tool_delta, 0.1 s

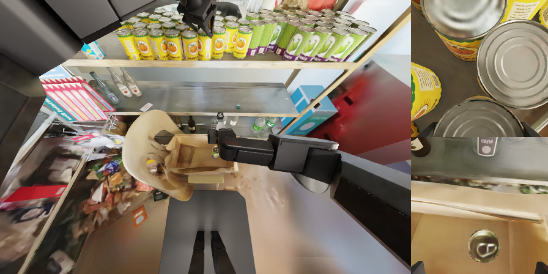R 71 519 304, -3 84 55, 100 0 6, 71. L 0 170 524, 34 85 39, 77 -2 -64, 51. Base. Camera 246, 1 87 49, 100 -1 0

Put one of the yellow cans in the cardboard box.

R500500500500500500501 L501506496500500501459
